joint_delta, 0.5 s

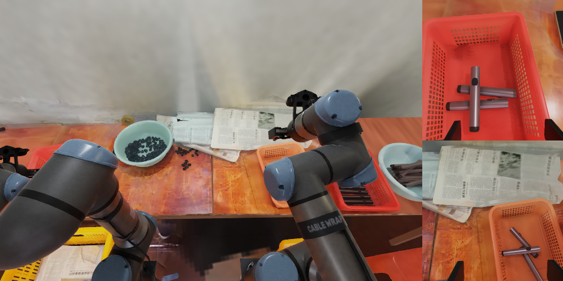R joints -72 -53 -113 -77 81 16, 370 -319 413, 48 -2 -88, -2 -100 1, 88. L joints -15 -91 -118 -50 62 66, 380 660 189, 50 5 -86, 10 -99 0, 88. Camera -92 -52 964, 64 -1 -77, -2 -100 0

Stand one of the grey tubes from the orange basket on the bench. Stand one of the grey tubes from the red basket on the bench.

L557426483572485545500
